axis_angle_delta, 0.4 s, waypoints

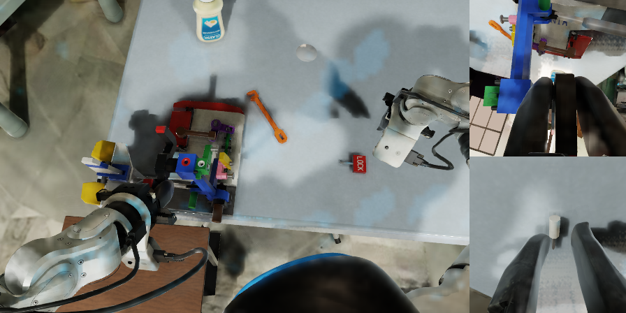R 293 -342 49, 16 -19 -97, 74 67 -1, 26. L 287 86 152, 53 -44 -73, 42 88 -22, 12. Camera 111 33 661, 33 -11 -94, -32 -95 0

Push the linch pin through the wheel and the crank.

right position: 0.5 -0.7 -3.7; rotation: 0.93 -0.06 0.36 0.4; gripper: 2.5
left position: 0.0 0.0 0.0; rotation: 0.99 0.09 -0.14 0.1; gripper: 0.0
